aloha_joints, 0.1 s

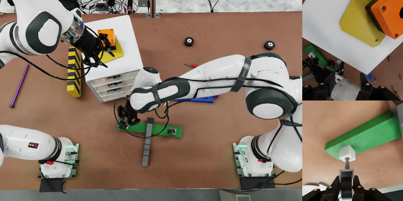R joints 49 36 26 -105 41 145 72, 124 168 104, -46 40 -79, -61 -79 -5, 28. L joints -12 -31 -20 -136 -35 115 -70, 333 203 390, 1 -42 -91, 81 -52 25, 50. Camera -98 20 1039, 36 0 -93, -1 -100 -1
[-0.202, -0.536, -0.349, -2.372, -0.616, 2.004, -1.229, 0.56, 0.847, 0.628, 0.448, -1.831, 0.716, 2.532, 1.255, 0.32]

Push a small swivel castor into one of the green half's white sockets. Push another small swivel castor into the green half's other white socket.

[-0.202, -0.536, -0.349, -2.372, -0.616, 2.004, -1.229, 0.56, 0.846, 0.641, 0.447, -1.831, 0.718, 2.541, 1.245, 0.00]
